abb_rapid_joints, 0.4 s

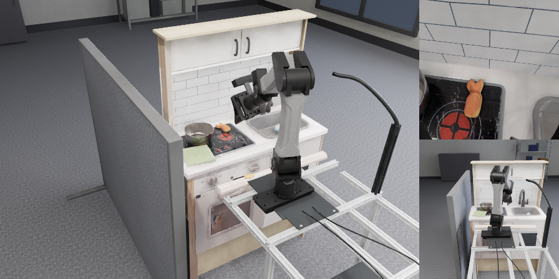R joints -20 94 50 -1 -21 -20, 389 -94 71, 75 10 -65, 14 -99 1, 48. Camera -691 665 801, 74 -42 -53, -49 -87 1
MoveAbsJ [-20.2,94.1,50.4,-0.8,-20.9,-19.7], vmax, fine, tool0;
g_MoveTo 48.3;

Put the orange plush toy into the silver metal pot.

MoveAbsJ [-16.8,94.9,50.7,0.8,-18.2,-16.1], vmax, fine, tool0;
g_MoveTo 53.3;
